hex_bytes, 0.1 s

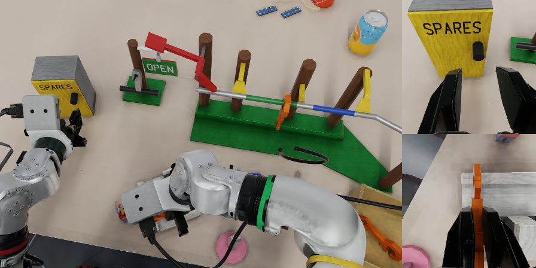R -57 614 161, -30 95 -10, -37 -2 93, 9. L -246 556 332, -4 42 90, 100 0 5, 32. Camera 662, 0 89 46, 100 0 0

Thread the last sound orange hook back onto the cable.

81483876A7DE78079FFFF8008008008008008009CC
